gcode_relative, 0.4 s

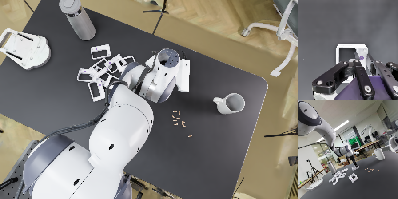R 656 -98 30, 0 0 -100, -92 -39 0, 21. Camera 400 -163 964, 18 9 -98, 47 -88 0

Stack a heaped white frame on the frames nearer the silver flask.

G91 G1 X0.6 Y-0.2 Z-1.0 A0.0 B0.0 C0.0 S44.9
